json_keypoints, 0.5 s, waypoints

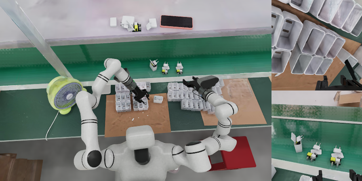R 434 -322 153, 79 22 -57, 26 -97 -2, 62. L 332 -42 105, -29 -52 -80, 48 -81 35, 34. Camera -28 27 1038, 42 -1 -91, -5 -100 -1
{"right": {"points": [339.8, -348.3, 222.0, 423.8, -282.0, 154.0, 444.8, -361.3, 152.1]}, "left": {"points": [366.9, 20.6, 201.3, 344.5, -63.5, 114.3, 318.7, -19.9, 95.6]}}

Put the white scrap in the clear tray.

{"left": {"points": [303.4, 32.9, 190.1, 272.7, -20.9, 84.3, 275.3, 27.0, 70.9]}}
